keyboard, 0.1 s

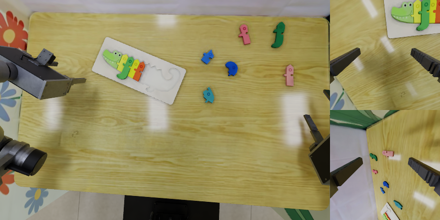R 364 515 38, 6 66 75, -6 75 -65, 82. L -313 527 144, 12 96 24, 86 1 -50, 92. Camera 626, -6 100 6, 100 6 0

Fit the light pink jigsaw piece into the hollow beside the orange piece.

R> d1 f5 w10 k4 x1 L> d15 w3 k1 e5
